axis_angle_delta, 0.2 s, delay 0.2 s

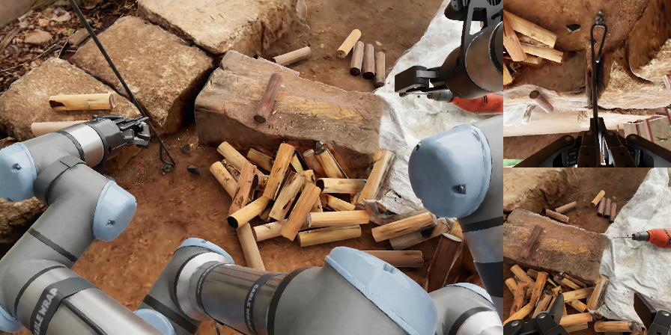R 377 -271 422, 47 0 -88, -1 -100 -1, 87. L 426 254 267, 72 -32 -61, 41 91 0, 7. Camera -35 36 903, 48 -1 -88, -1 -100 1

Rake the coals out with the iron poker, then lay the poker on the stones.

right gripper: 8.7
left position: -6.4 2.4 0.5; rotation: 0.42 0.91 -0.01 2.4; gripper: 0.0
